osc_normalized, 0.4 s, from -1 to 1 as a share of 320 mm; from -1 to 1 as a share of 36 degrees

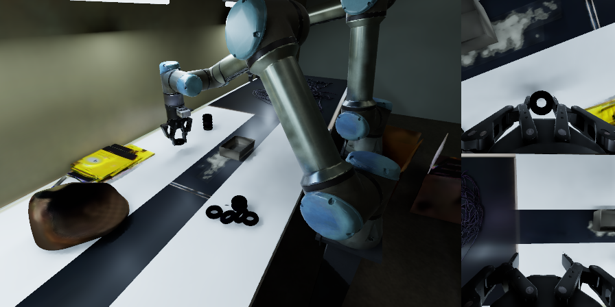R 570 -342 232, 0 0 -100, 1 100 0, 88. L 709 129 53, 0 0 -100, 35 94 0, 48. Camera 67 858 536, 41 -76 -50, -88 -47 0

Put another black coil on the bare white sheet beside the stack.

[0.000, 0.000, 0.000, 0.000, 0.000, 0.000, -1.00, 0.033, -0.028, -0.032, 0.000, 0.000, 0.000, 0.32]
